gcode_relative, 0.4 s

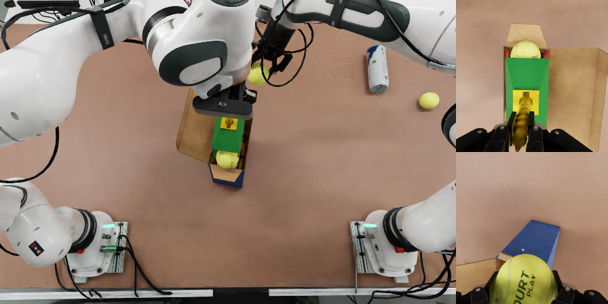R 444 -64 326, -32 34 -88, -7 -94 -34, 68. L 271 26 414, 0 0 -100, 16 99 0, 19. Camera -81 21 1039, 35 1 -94, 0 -100 -1

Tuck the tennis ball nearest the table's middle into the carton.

T1 G91 G1 X-25.4 Y24.5 Z-14.6 A0.2 B2.0 C-1.6 S28.5
T2 G91 G1 X0.0 Y0.0 Z0.0 A0.0 B0.0 C0.0 S0.0
